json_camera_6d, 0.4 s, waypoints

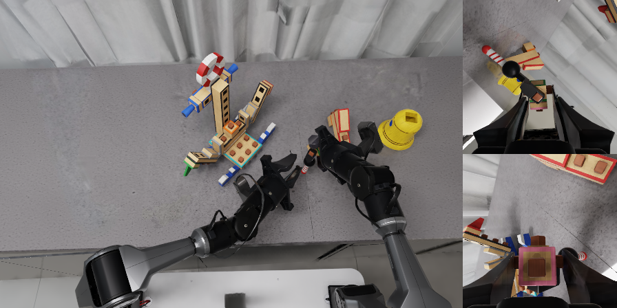R 219 -16 830, -21 -27 94, 47 82 34, 53. L 157 23 799, 60 -59 54, -42 -81 -41, 30. Camera 888, -2 -42 -91
{"right": {"position": [0.219, -0.016, 0.830], "rotation": [0.859, -0.510, 0.044, 0.466, 0.815, 0.344], "gripper": 0.053}, "left": {"position": [0.157, 0.023, 0.799], "rotation": [-0.679, -0.026, 0.734, -0.417, -0.809, -0.414], "gripper": 0.030}}

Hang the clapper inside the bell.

{"right": {"position": [0.215, -0.015, 0.826], "rotation": [0.841, -0.540, 0.032, 0.493, 0.790, 0.364], "gripper": 0.013}, "left": {"position": [0.133, 0.030, 0.776], "rotation": [-0.782, -0.265, 0.564, -0.194, -0.756, -0.625], "gripper": 0.030}}
